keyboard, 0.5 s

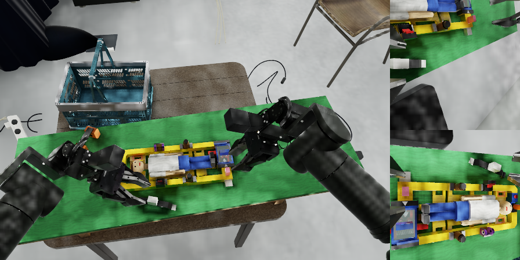R 109 705 369, -50 86 -6, -11 0 99, 39. L -134 723 286, 72 68 -13, -18 0 -98, 39. Camera 937, 0 84 55, 100 0 0

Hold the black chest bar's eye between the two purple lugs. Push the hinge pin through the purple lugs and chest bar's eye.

R> a46 r11 s26 e5 j7 z15 L> a56 r13 w17 i10 e8 j18 z14
